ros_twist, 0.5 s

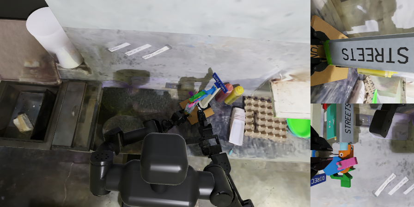R 369 -216 287, 96 28 -1, 1 1 100, 12. L 434 -176 76, 65 -71 -29, -74 -68 1, 24. Camera 37 29 1284, 34 2 -94, 8 -100 1

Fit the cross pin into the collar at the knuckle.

right_twist: {linear: {x: 0.017, y: 0.009, z: 0.001}, angular: {x: 0.00, y: 0.02, z: 0.02}}
right_gripper: {position: 0.000}
left_twist: {linear: {x: 0.000, y: 0.000, z: 0.000}, angular: {x: 0.00, y: 0.00, z: 0.00}}
left_gripper: {position: 0.000}
